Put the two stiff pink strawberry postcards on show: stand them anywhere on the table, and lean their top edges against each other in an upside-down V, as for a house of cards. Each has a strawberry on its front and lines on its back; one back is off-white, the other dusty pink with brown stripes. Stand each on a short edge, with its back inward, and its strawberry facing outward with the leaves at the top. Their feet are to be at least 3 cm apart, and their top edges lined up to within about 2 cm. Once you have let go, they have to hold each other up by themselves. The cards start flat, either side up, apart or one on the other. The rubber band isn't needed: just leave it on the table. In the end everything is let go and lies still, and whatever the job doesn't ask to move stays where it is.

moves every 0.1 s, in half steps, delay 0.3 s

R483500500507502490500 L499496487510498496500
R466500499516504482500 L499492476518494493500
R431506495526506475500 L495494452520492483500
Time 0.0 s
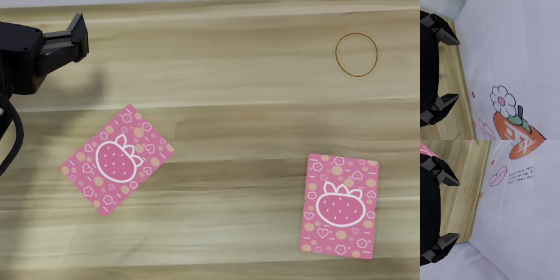C577 R584655301480558579596497526107e580649184 L445660324511559580599501485107e427655212

R415510493533510468500 L495488441522492473500
R390522484541512471500e482440398 L491486433515494461500e503472377
R384530481547514474500e507448427 L494482433508498453500e500468397
R384546473551514484500 L488478439499502456500
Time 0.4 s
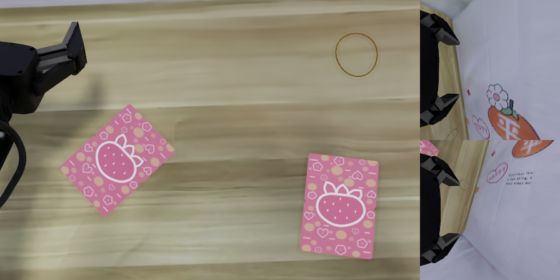C577 R578653302495545589595475518107e573646174 L445656319513546588599493489107e428654196

R382554473554512495500 L500474442492510455500
R413562470551512512500e508530543 L513474456485516467500e486498505
R431562475550504526500e527546574 L526478466481520480500e457504533
R465566475539494540500 L546494478479528504500
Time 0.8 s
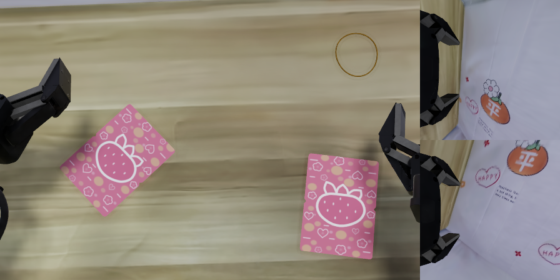C577 R558655299513507599590457491107e570639162 L446652306529536589591461486107e430650179

R488570476529488553500 L558508488478530521500
R516566473510484557500e539518557 L569520500482534539500
R527566476496480557500e553504540 L572528505486536549500e413484623
R526558475485476551500 L571540504488536554500e399464623
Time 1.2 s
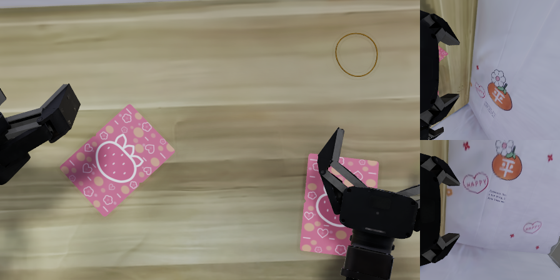C577 R547666293518478596597486479107e572646172 L454650299546547576585451479107e424651187

R523558475474474548500 L565560498483534558500
R520552472463472542500 L558566497483534558500
R516550471454472536500 L550568499485534556500e465444639
R506544469447472526500 L534574498484530552500e478442621
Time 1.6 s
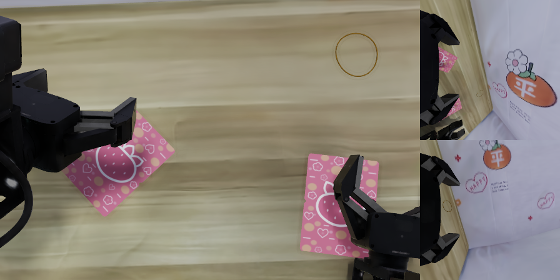C577 R553678289514486598597522489107e580647179 L465656299541567561591475466107e411649208

R500540472443474519500 L520576495484528549500
R490534476440476510500e596418530 L510574490484524541500
R483530477439476503500e583424545 L503572489482520534500
R480524483438478496500 L492570489480516525500e508466554
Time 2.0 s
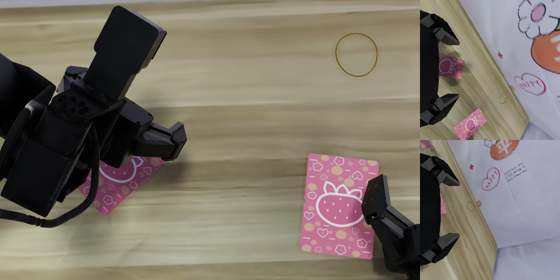C577 R558691283494526596589546493107e604633180 L475672298519588543584508446107e405639236

R476522487439478492500 L486568488478512521500e502464548
R470514495444480488500 L469562491481508518500
R468514498444480482500 L472564483480506514500
R460510505447482479500 L469562483477504508500
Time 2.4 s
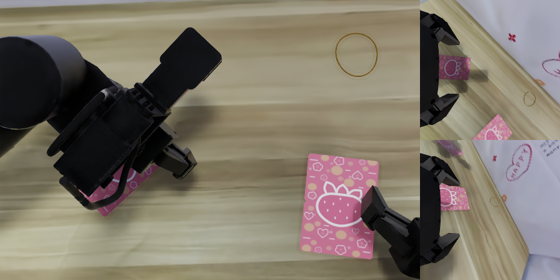C577 R555701277480567571590542485107e619620190 L475687295505596529573516433107e409635248

R457510511448482478500e444586577 L466560482476502504500e494482514
R455512511452484477500 L463552485479498501500e481476512
R457512513458486477500 L458546488483498500500
R463514511468490484500 L469540488486496497500
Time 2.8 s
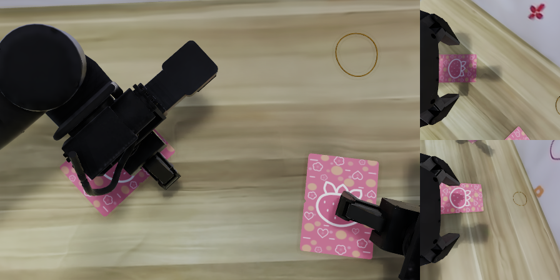C577 R550705273484591537595524482107e620622203 L470698293498599516569513428107e411633251

R472516511478492488500 L476532490489496497500
R489510505490496493500 L489516494493498498500e489484508
R494502503e500496520 L494506497e490482510
Re508490511 L496500501
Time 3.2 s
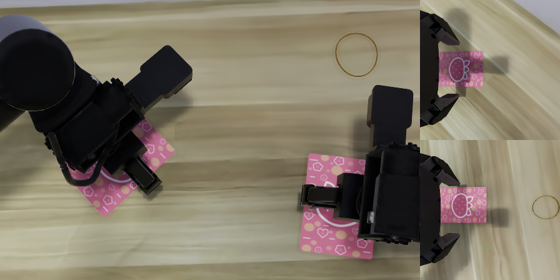C577 R541709273498600503599502488107e606638219 L463709289500600502570501429107e408630252

hold
hold
hold
hold
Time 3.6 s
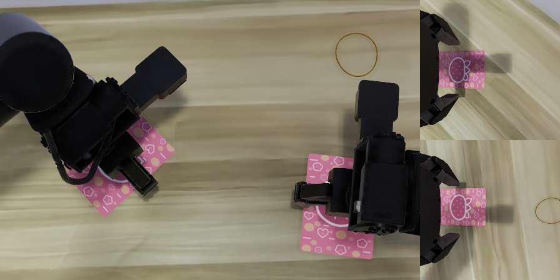C577 R540710273500600500599500489107e604638223 L462710289500600500570500429107e407629253

R496508501 L500508500
R494516503 L500516500
R493524501 L500524500
R494526500e498496516 L503528497e497486511
R496524499e504492518 L501524496e496480515
R501520501 L494520500
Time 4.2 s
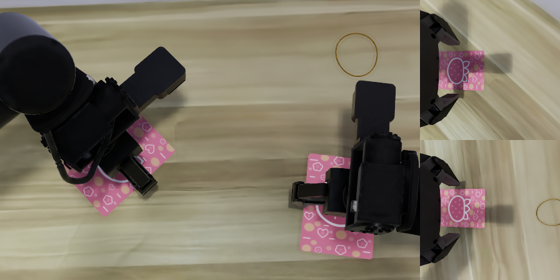C577 R540711274500600500599500489107e603639223 L461711289500600500571500429107e407629253

R501514501 L496514501
R501510501 L500510500
R501506501 L503506500e497486511
R501506501 L501506499e497484514
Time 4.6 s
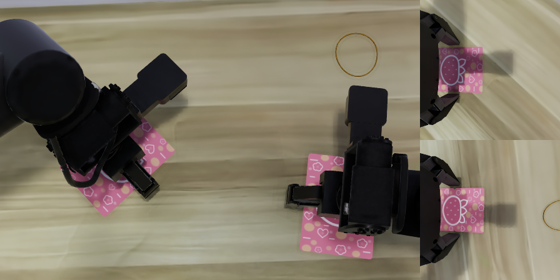C577 R538716273500600500599500489107e603638225 L462716289500600500571499429107e406626255

R500502500500502500495e507488516 L497502497501500501495
R500498500500502500495e511486517 L497500497501500501495
R501496499499498499491 L496498496499500501491
R501496499499498499493 L496498496499500501492
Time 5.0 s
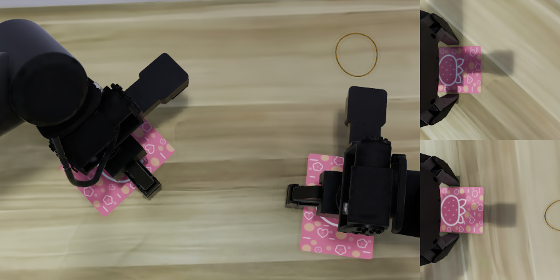C577 R538717274500600500599500489107e603638226 L462717289501600500571499429107e406625256

R501498499500500500487 L496498499499500501486e496486510
R501500499500500500489 L497500497500500500488e496484510
R501502499500500500491e506492509 L497502497500502500490
R501504496499500499493e506492509 L499506493499502501493
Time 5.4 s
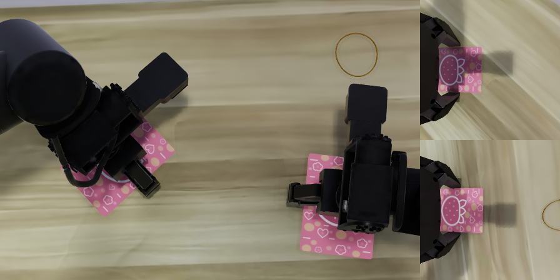C577 R538716274500600500599500489100e604636228 L462716289501600500571500430102e406624256

R501504496499500499493 L499506493499500501493
R501504496499500499493 L499506493499500501493
R501504496 L499508493
R501504496 L497508494
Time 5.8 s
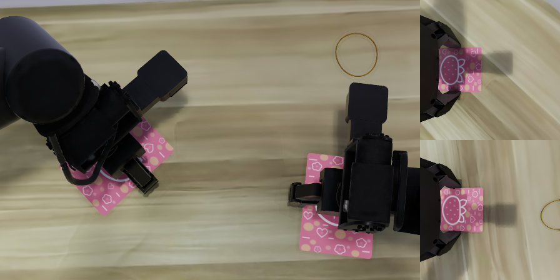C577 R538715274500600500599500489098e605635229 L462715290501600500571500429098e405622258

R501504496 L497506494
R501504496 L497506494
R499484501504496501490 L511490503500508500490
R496462504508490506490 L525472512500514497490
R486444520520476514504 L557458533502528487490
R478440532531466520500 L580454551505540482504
R475442541539460523500 L590454555508546473500
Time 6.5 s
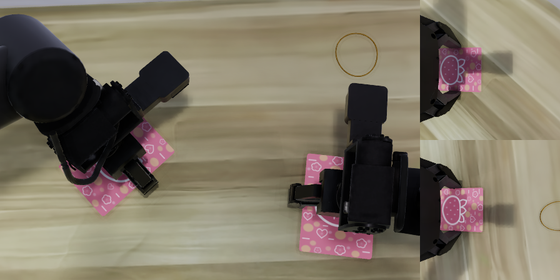C577 R538715274499600501599501489098e605635229 L462715290500600500570500428098e406622258

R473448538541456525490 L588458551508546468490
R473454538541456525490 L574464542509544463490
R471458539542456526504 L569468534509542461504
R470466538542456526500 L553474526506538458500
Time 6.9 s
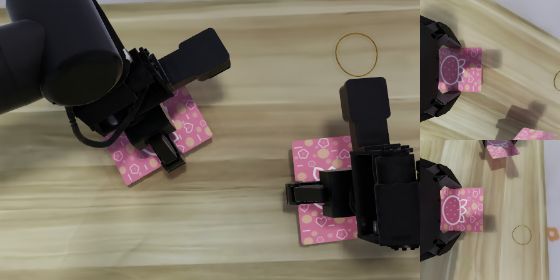C577 R533703280480596521597516518097e613628228 L479706299518598499545491411097e411615266

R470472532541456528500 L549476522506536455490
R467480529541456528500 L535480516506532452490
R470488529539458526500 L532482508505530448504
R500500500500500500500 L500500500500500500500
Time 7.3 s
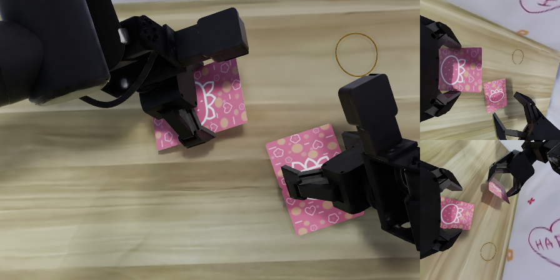C577 R525694289452579538581523555091e618621226 L494698306547588495513487402097e408610267

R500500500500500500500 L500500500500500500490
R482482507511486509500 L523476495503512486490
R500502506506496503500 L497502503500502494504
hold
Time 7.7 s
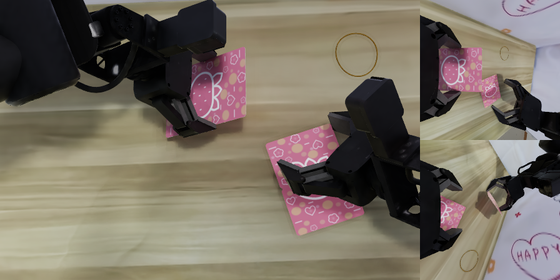C577 R522692292437567540568521570091e620620224 L498696307563577490499488401097e406612265

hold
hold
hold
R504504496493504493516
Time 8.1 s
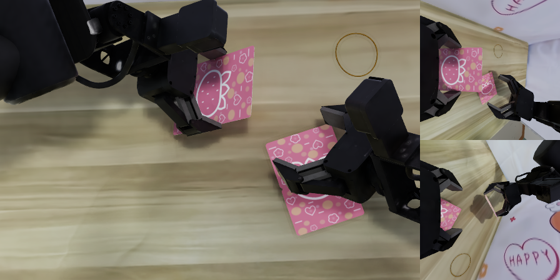C577 R520691293434564540564520574091e619620224 L499695307565575489495489401097e406612265

R509508492485510484516
R510506490478516477512
R514510489472520471500
R514514486468522467500
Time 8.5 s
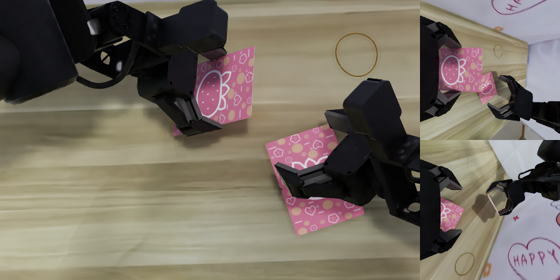C577 R521692292436566539566521572094e619620224 L499695307565575489495489401097e406612265

R519516488467524463500
R519522488467526463500
R519526488465526464500
R517534486465524467500
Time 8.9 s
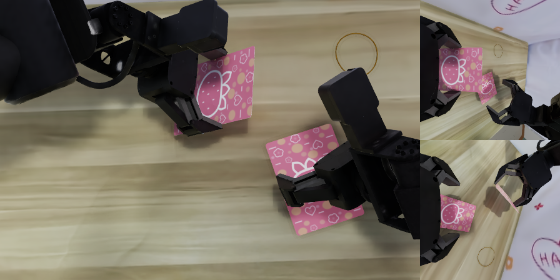C577 R525697288458586530580519557106e615624230 L499695307566575489495489401097e406612265

R516538488469522468500e444528534
R513540490478516477500
R506542492485510487500
R504524499493504493500
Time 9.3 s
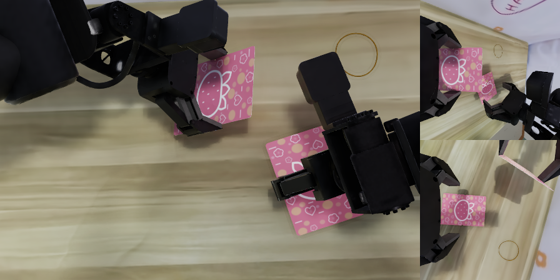C577 R530702283487599511593508537106e604631239 L499695307566575489495489401097e406612265

R500506500
R499498504
hold
hold
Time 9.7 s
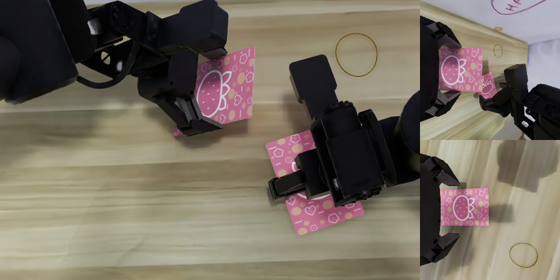C577 R532710281500600500596500529106e597635242 L499695307566575489495489401097e406612265

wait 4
R497508500 L500500500500500500490
R496516499
R494522497500496500500 L500500500500500500504
R493528496e494498511
R494526497e494496511
R499522501501498499500 L500500500500500500490
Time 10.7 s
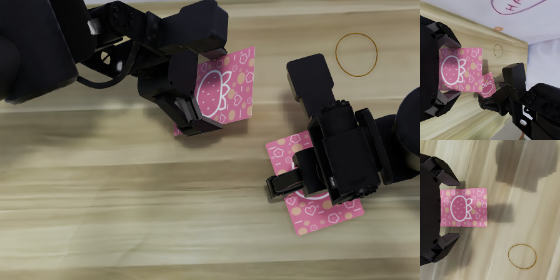C577 R531711282500600500596500530106e596635243 L499695307566575489495489401097e406612265

R500516500
R500512500 L500500500500500500504
R500508500
R500506497 L500500500500500500490
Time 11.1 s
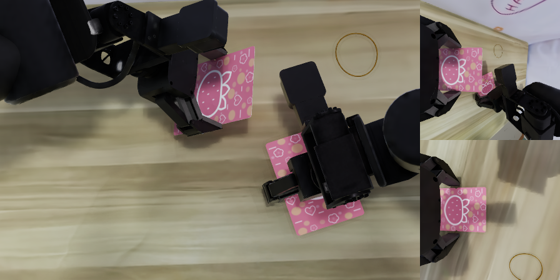C577 R530716282500600500595500531106e595635244 L499695307566575489495489401097e406612265

R501502499500500500495
R501498499499500499495 L500500500500500500504
R501496499499500499491
R503496500500500500493e507490507 L500500500500500500490
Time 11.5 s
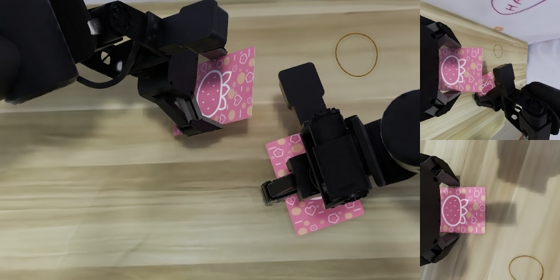C577 R530717282500600501595500531107e595635244 L499695307566575489495489401097e406612265

R504498499500500500487e508488509
R504500499500500500489 L500500500500500500504
R503502497500500500491
R501506496500500500493 L500500500500500500490
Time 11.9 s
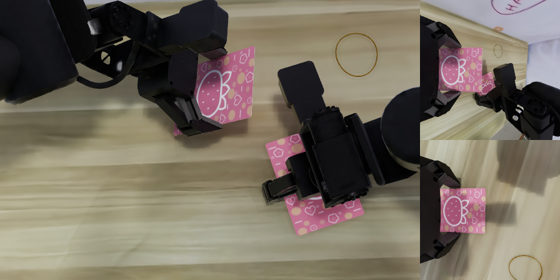C577 R530716282500600500595500532101e595635245 L499695307566575489495489401097e406612265

R501506496499500499493
R501506496499500499493 L500500500500500500504
R501506496
R503506494 L500500500500500500490
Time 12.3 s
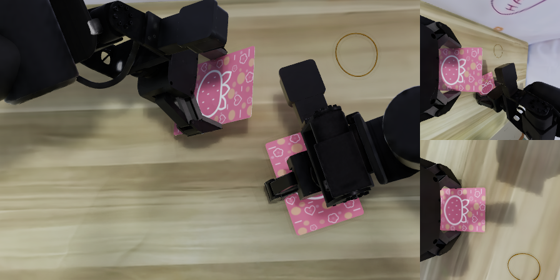C577 R530715282500600500595500532098e596634246 L499695307566575489495489401097e406612265

R503506494
R503506494 L500500500500500500504
R503484497506498506490 L500500500503502497500
R501464499513498513490 L500500500503504494490
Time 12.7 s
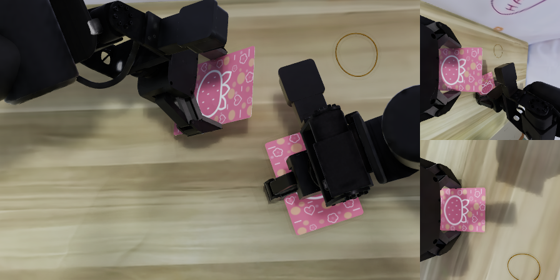C577 R530715282500600500595500532098e596633245 L499695307566575489495489401097e406613264

R497452506525494526504 L500500497503508489490
R493450507532488536500 L500498497504512485504
R494454506538484539500 L500498494505514482500
R493456507543482542500 L503496494505514479490
